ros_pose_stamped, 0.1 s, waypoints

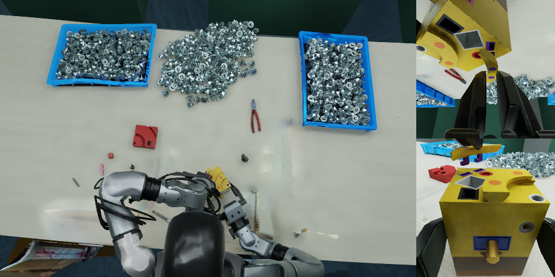R 232 -37 66, 82 56 -10, 56 -83 0, 72. L 261 9 128, 50 -10 -86, 19 98 0, 9. Camera 42 -8 1158, 31 1 -95, 7 -100 1
right_pose: {position: {x: 0.2315, y: -0.0365, z: 0.0662}, orientation: {x: -0.708, y: -0.217, z: -0.643, w: 0.197}}
right_gripper: {position: 0.0723}
left_pose: {position: {x: 0.2613, y: 0.0087, z: 0.1280}, orientation: {x: 0.091, y: 0.961, z: -0.027, w: 0.262}}
left_gripper: {position: 0.0090}

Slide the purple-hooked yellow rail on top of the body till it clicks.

right_pose: {position: {x: 0.2314, y: -0.0361, z: 0.0663}, orientation: {x: -0.708, y: -0.215, z: -0.644, w: 0.194}}
right_gripper: {position: 0.0313}
left_pose: {position: {x: 0.2613, y: 0.0087, z: 0.1219}, orientation: {x: 0.087, y: 0.962, z: -0.028, w: 0.258}}
left_gripper: {position: 0.0000}
